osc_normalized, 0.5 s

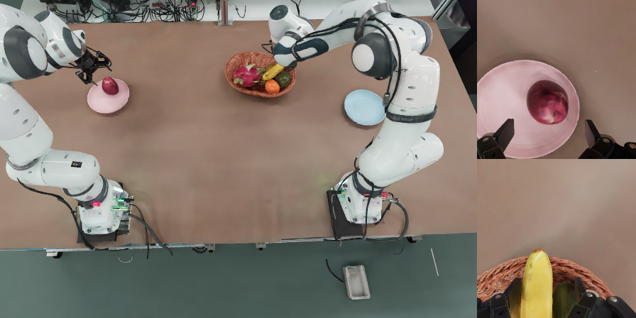R 604 -278 84, 13 -24 -96, -76 -65 6, 67. L 538 571 106, 5 -16 -99, 76 -64 14, 85. Camera -301 -8 1137, 37 -2 -93, -4 -100 1

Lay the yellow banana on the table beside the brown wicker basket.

[-0.002, 0.002, -0.001, 0.000, 0.000, 0.000, -0.58, 0.004, 0.006, 0.223, 0.068, 0.010, 0.000, -1.00]
